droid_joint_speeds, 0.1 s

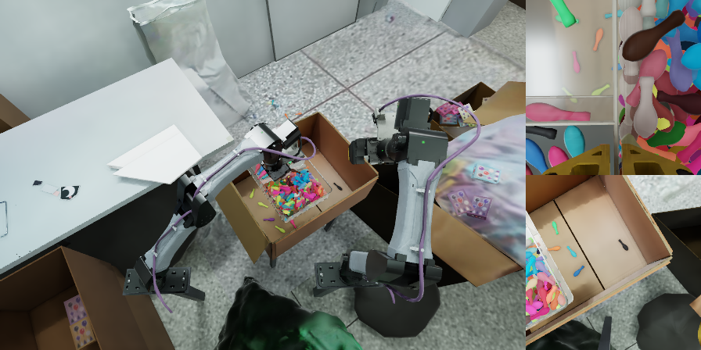R joints -12 76 99 -84 -7 -11, 272 -347 325, 48 2 -88, 2 -100 -1, 93. L joints -51 142 147 -83 2 8, 319 -94 133, 10 -17 -98, -86 -51 0, 2. Camera -127 -48 988, 46 0 -89, -3 -100 -2

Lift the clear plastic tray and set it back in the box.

[0.00, 0.00, 0.00, 0.00, 0.00, 0.00, 0.00, 0.01, 0.01, -0.02, 0.00, 0.00, 0.00, 1.00]
